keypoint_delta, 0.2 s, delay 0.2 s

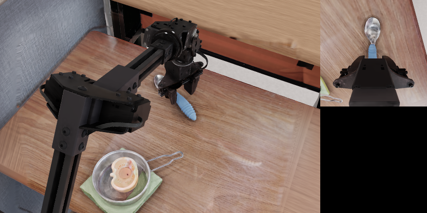R 40 571 457, 1 100 1, 82 -1 58, 38. Camera 607, 0 81 59, 100 0 0

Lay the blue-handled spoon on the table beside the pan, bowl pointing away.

R502520499528498518465500473
